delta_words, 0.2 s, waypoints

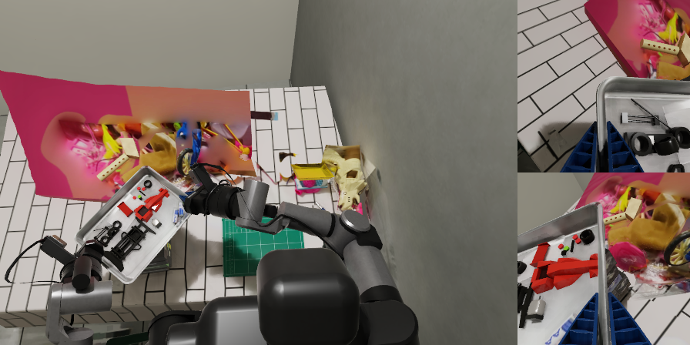R -233 998 397, -77 54 33, 57 37 73, 10. L -495 1002 237, -42 72 55, 60 -25 76, 9. Camera 1285, 0 90 43, 100 0 0

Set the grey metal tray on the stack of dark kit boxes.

R left 2 down 7 near 1 tipaway 0 close 10 L left 2 down 3 near 1 tipaway 1 close 9
